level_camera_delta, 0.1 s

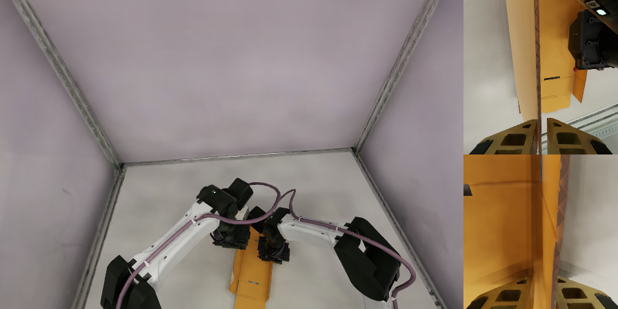R 111 869 300, -1 100 -9, 98 -1 -21, 9. L -2 713 289, 23 97 -6, 95 -24 -21, 3. Camera 884, -2 73 68, 100 3 0

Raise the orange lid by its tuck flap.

R502510500498500498499 L501504500500501499527
